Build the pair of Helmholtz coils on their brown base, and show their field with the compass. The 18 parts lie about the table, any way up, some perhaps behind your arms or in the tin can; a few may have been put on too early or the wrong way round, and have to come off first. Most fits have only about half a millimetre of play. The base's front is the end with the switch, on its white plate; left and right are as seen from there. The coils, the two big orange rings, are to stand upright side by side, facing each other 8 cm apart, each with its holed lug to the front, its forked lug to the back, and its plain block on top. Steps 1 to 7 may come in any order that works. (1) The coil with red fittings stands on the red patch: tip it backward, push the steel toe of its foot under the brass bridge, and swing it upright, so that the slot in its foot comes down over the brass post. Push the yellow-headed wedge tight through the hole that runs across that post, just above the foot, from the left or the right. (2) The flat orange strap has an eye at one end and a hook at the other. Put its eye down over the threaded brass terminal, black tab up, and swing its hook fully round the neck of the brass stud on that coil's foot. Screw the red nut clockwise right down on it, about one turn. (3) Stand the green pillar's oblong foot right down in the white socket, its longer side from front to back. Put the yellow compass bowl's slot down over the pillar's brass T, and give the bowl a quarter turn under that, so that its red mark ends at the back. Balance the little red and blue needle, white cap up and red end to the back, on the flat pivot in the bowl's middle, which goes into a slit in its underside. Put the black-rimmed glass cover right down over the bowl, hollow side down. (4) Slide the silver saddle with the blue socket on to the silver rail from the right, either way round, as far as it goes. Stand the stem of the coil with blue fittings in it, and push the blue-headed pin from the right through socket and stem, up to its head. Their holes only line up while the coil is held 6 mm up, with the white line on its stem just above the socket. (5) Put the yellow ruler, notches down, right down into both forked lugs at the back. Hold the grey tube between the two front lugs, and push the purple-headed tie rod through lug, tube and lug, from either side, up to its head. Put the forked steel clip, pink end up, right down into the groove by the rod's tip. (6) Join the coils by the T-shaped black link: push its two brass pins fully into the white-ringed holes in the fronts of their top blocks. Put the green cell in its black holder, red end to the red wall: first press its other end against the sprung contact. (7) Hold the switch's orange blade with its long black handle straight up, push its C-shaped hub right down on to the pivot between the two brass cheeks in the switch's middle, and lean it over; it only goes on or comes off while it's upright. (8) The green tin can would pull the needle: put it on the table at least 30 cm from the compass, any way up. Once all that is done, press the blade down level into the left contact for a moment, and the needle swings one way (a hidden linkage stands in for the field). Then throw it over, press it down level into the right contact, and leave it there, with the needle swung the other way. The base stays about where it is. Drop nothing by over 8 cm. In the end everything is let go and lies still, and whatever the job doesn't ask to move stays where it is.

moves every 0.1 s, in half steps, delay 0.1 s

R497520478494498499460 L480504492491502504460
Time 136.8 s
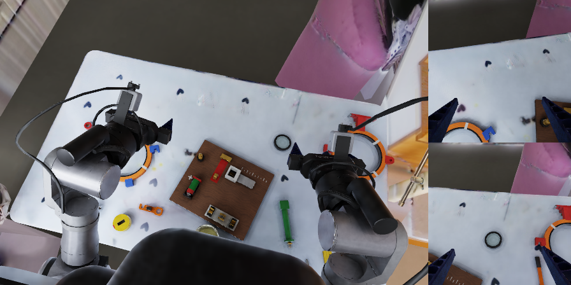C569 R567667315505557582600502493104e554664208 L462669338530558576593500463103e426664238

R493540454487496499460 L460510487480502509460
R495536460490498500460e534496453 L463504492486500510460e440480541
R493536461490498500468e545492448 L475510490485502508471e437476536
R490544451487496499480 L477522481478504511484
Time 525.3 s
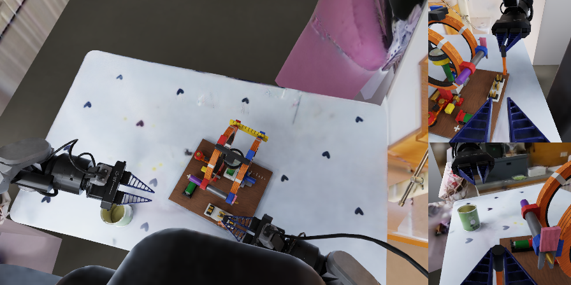C569 R507691273412513546547507588013e596640191 L464680283594526477476500403020e376614258

R494516520504498493490
R495514515503498495490
R497510515503498495490
R496508511
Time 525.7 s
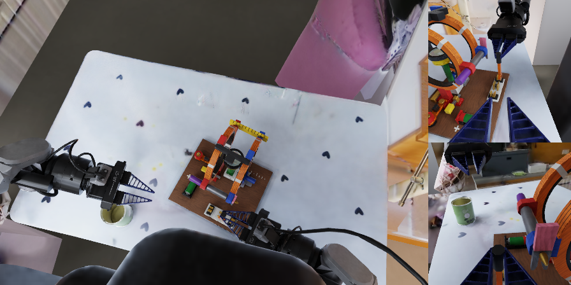C569 R506695275413516546547504588013e595641195 L464680283594526477476500403020e376614258

R496506511503498495490
R496508509
R496506511503498497490
R496506509503498497490
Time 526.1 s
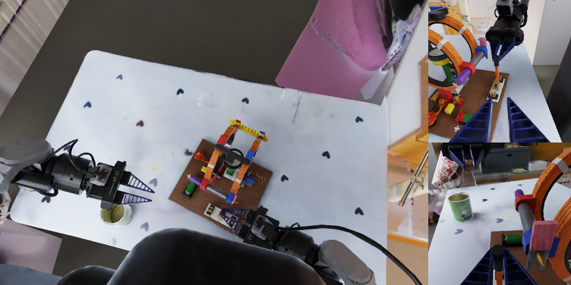C569 R506697277413518545546502589013e595642197 L464680283594526477476500403020e376614258

R497502507
hold
hold
R499496502
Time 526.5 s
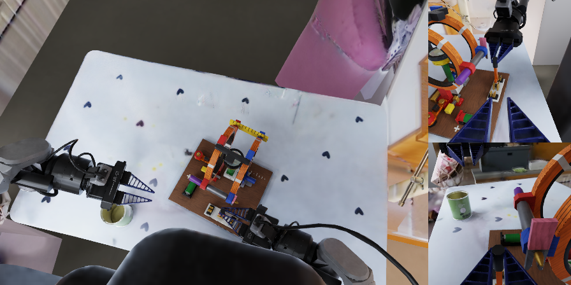C569 R506697278412518545546500589013e594643198 L464680283594526477476500403020e376614258

R499496502
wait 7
R498504500
R498508500
R498512500
R500512500
R500510500
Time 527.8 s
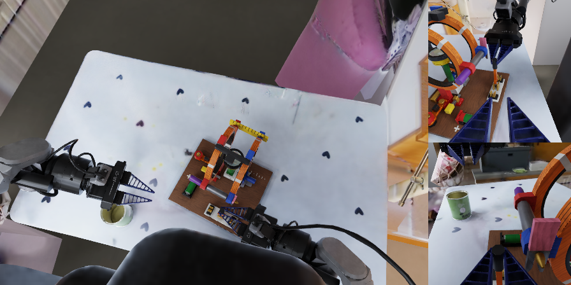C569 R505698278412518545546500589013e593644198 L464680283594526477476500403020e376614258

R502510500
R500508500
R500510500
R500510500
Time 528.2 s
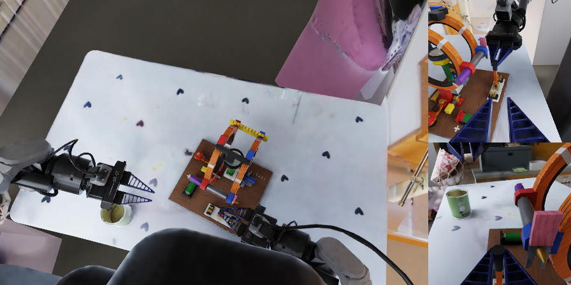C569 R505700278412518545546500589013e593644198 L464680283594526477476500403020e376614258

R502510500
R502508500
R500508500
R500512500
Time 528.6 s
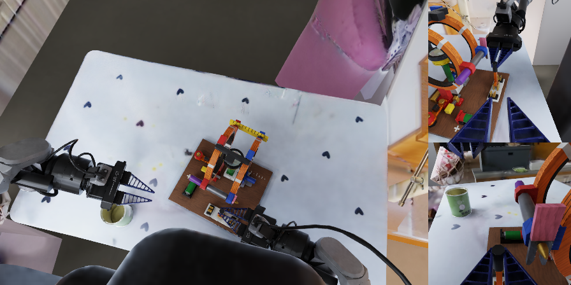C569 R505701278412518545545500589014e592645198 L464680283594526477476500403020e376614258

R500514500
R500514500
R500512500
R500514500
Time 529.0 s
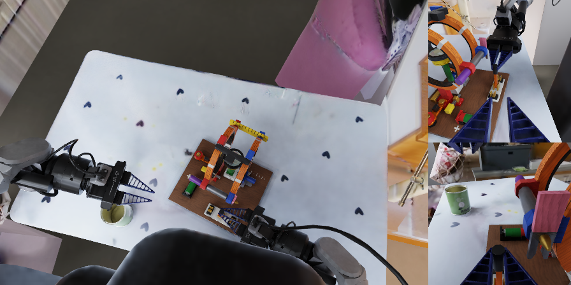C569 R505704278412518545546500589014e591646199 L464680283594526477476500403020e376614258

R500512500
R502512500
R500500500
R500500500500500500490
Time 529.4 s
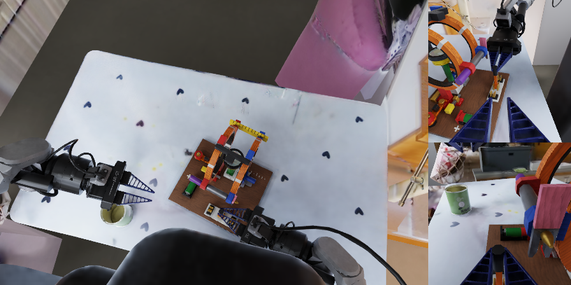C569 R505704278412517545546500589014e590647199 L464680283594526477476500403020e376614258

hold
hold
hold
hold
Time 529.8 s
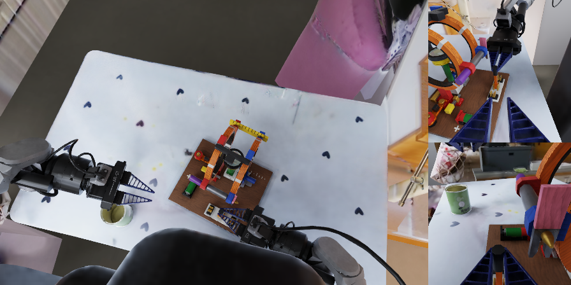C569 R505704278412517545545500589014e588648197 L464680283594526477476500403020e376614258

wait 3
R491502506505510503504
R484504512508518506500
R477508514509526504500
R477512516510528498500
R475514514509526487500
